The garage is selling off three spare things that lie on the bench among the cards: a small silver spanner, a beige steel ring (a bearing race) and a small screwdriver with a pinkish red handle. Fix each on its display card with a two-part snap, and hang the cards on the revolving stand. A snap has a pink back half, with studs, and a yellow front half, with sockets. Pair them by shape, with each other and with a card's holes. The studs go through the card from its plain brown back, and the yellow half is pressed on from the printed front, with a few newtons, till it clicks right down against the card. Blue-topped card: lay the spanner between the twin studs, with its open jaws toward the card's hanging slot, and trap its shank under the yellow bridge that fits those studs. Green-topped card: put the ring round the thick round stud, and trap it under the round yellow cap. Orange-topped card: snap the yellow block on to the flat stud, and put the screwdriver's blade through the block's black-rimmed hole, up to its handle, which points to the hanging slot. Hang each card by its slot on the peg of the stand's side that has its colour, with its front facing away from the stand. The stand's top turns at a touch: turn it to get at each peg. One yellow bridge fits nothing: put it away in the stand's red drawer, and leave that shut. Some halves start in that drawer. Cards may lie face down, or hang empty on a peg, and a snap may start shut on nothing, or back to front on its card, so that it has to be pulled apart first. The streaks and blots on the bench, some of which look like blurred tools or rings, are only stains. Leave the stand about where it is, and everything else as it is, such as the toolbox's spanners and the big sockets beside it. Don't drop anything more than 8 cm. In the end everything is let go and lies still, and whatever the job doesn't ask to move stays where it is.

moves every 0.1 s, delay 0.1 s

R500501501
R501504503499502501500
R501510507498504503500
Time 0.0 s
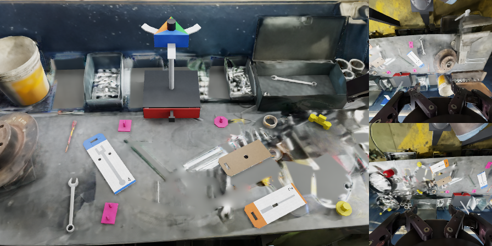C555 R594611342499588547400500497088 L410614338499589545400500499088

R502517512497506504500
R502525517495509506500
R501533522494511508500
R499540527492514509500
R496548531491517509500
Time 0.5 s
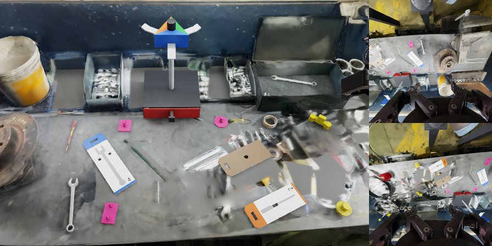C555 R594616346498590544400496504088 L410614338499589545400500499088

R493555534490519510500
R489562536489521509500
R484569537489523509500
R478575537488524508500
R472580536488525507500
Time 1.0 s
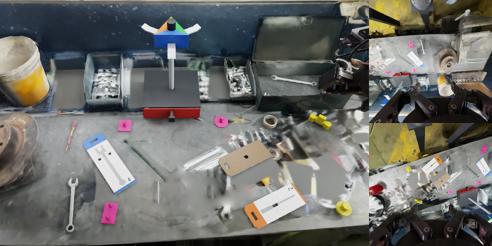C555 R592632356497594535404488525088 L410614338499589545400500499088

R467584534488526506500
R462587531488527504500
R458588527489527503500
R454589522489527501500
R451589517490527500500
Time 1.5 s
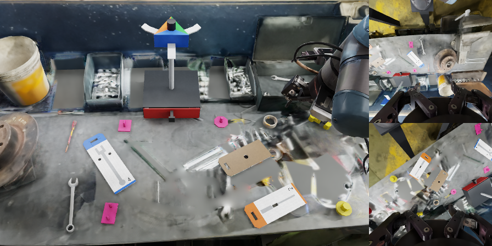C555 R581657366500597523415487551088 L410614338499589545400500499088

R450587511491527498500
R450584506493526497500
R451580501494524496500
R453575496495523496500
R456569493496521496500
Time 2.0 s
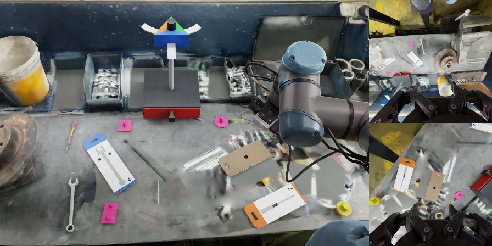C555 R567682369506599514432494573088 L410614338499589545400500499088

R460562491497519496500
R465555490498516496500
R471546490499514496500
R477537491499511496500
R484526492500508497500
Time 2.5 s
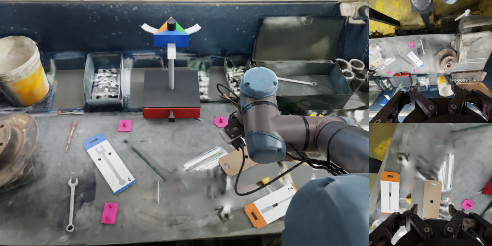C555 R555700367513599509447499585088 L410614338499589545400500499088

R489517495500505498500
R494510496
R497506498
R499503499
R499502499
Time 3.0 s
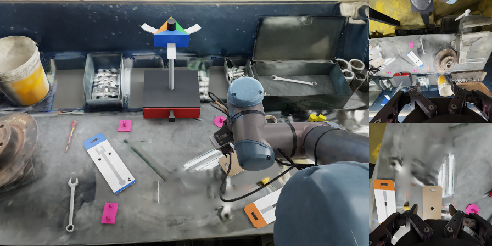C555 R552705365515598509452500588088 L410614338499589545400500499088

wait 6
R500501500
R501503500
R501507501
R501511501
R501515501
R501517501
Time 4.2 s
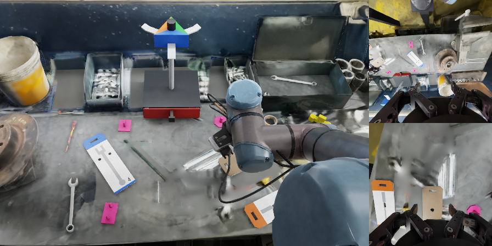C555 R552707365515598508452500588088 L410614338499589545400500499088

R501518500
R501519500
R501517500
R501516500
R501513501
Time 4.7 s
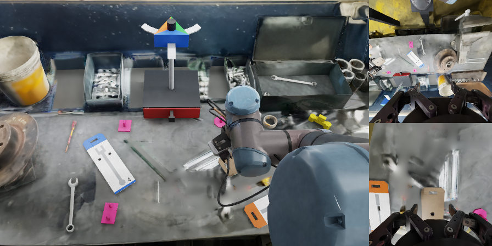C555 R552713365515598508452500588088 L410614338499589545400500499088

R501510501
R501506501
R500504500
hold
hold
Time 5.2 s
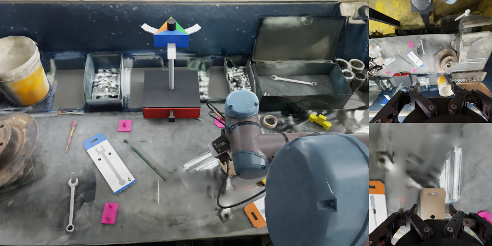C555 R552715365515598508452500588088 L410614338499589545400500499088

R500500500500500500475
R500499500500500500475
R500500500500500500475
hold
R500500500500500500487
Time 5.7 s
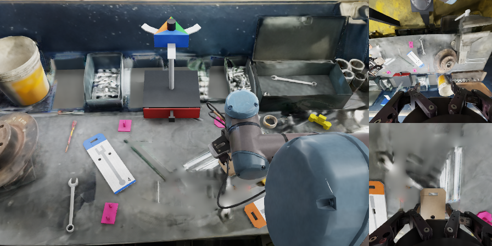C555 R552716365515598508452500588073 L410614338499589545400500499088

R500500500500500500493
R500496500500500500491
R500493500500500500491
R500487500
R500482501499499501490
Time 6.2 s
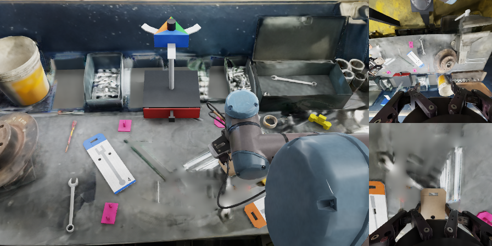C555 R552715365515598508452500588070 L410614338499589545400500499088

R500478501495498505490
R499476501491496510490
R499475500486495514490
R499474500482494518490
R498473499480493520490
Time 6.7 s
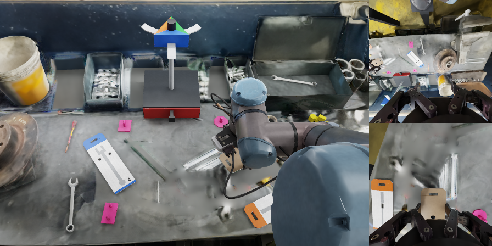C555 R552709365509600501449503586070 L410614338499589545400500499088

R498473499479493521490
R498475499481494519490
R499479499483495517490
R499485500488497512490
R500490500493498508490
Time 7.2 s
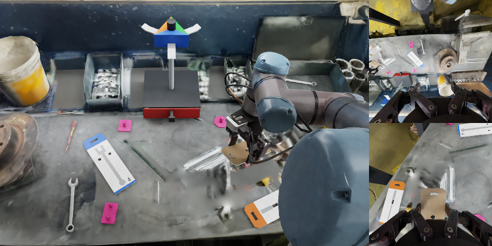C555 R552702364491598480443511581070 L410614338499589545400500499088

R500494501496499504490
R500497501
hold
hold
hold
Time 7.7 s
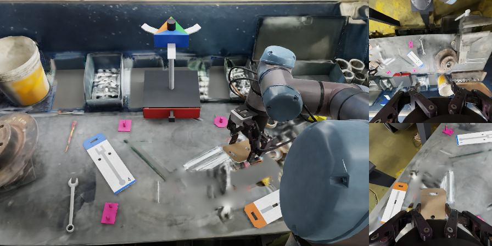C555 R552700364486596475441512580070 L410614338499589545400500499088

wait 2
R500500498500500501490
R501497492498499504490
R501492483495499509490
R500485472491499515490
R499477462489499521490
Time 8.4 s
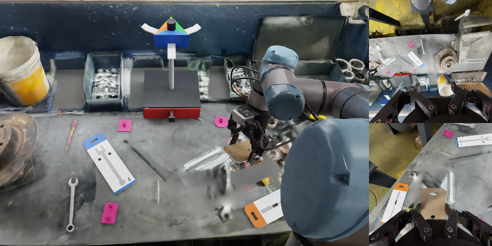C555 R552700363483595473440512579070 L410614338499589545400500499088

R497467455487500528490
R494456450487502534490
R490444450488505540490
R487433453490509544490
R485423460494513546490
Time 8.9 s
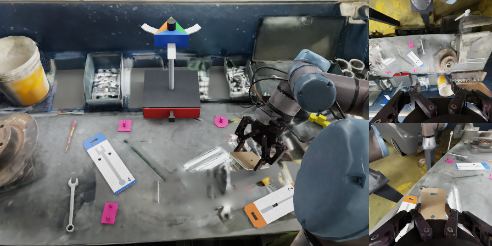C555 R551690350457581461438505578070 L410614338499589545400500499088

R485415470497517547490
R487410480501521546490
R491408491504525544490
R496410501506527540490
R501415508507528535490
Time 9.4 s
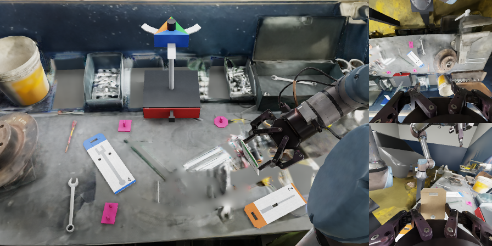C555 R548665341419549469456482588070 L410614338499589545400500499088

R505423513508528530490
R508434515507526524490
R509447514506522519490
R508462511505517513490
R506476507503511508490
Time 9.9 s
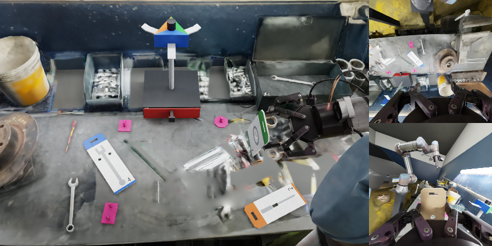C555 R549643345403522496489468594070 L410614338499589545400500499088

R503486504502507504490
R501493502501503502490
R500497500
hold
hold
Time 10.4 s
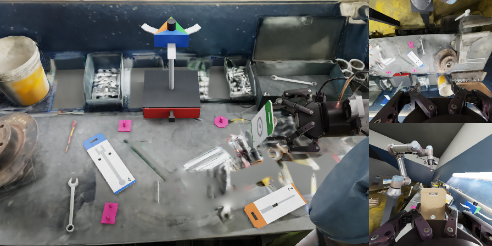C555 R550638346402517504497466594070 L410614338499589545400500499088

hold
L501500501
L505501505500499498500
L512502511501497496500
L521503519502495492500
L531504526502493489500
L540506533503491485500
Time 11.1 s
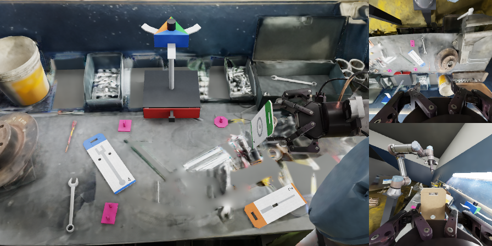C555 R550638346402517504498465594070 L412614340501589546400503496088

L550508539503489482500
L559510543502487479500
L568511547502486476500
L576513548500485473500
L584515548499484470500
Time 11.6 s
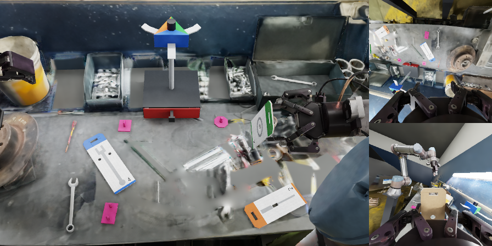C555 R550638346402517504497465594070 L426616352512586550404522485088

L591517546497483468500
L597519543495483466500
L602520539493483464500
L606522534491484463500
L609523527489484462500
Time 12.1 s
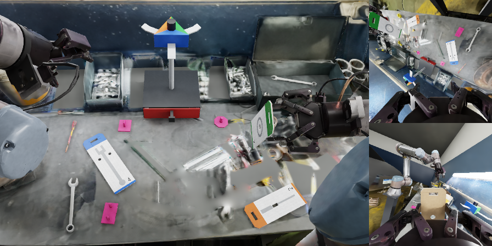C555 R550638346402517504497465594070 L453621367531580552420552469088

L610524520486485462500
L611525512483486462500
L609526504481488462500
L607527496479489463500
L604528489477491464500
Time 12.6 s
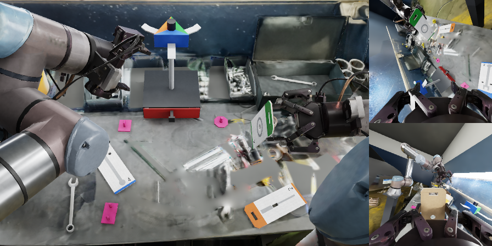C555 R550638346402517504497465594070 L485628374553569549452572450088

L599528482475492466500
L594528475474494468500
L587528470473496470500
L580527465473497472500
L573526462473498475500
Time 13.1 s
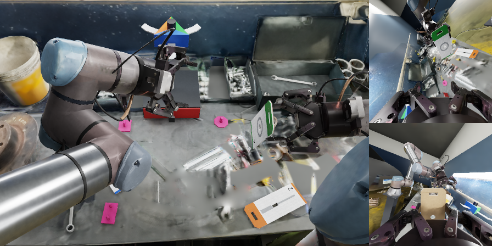C555 R550638346402517504497465594070 L515636370573557539483569430088

L565525460473499477500
L558523459474500480500
L550521460476501482500
L543519462478502485500
L536517465481502487500
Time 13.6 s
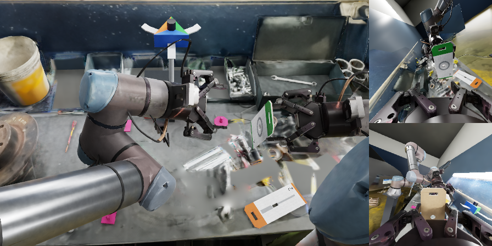C555 R550638346402517504497465594070 L535643359585546526499551414088

L529515470483502490500
L522512475487502492500
L515509482490501495500
L510506488494501497500
L506504493496500498500
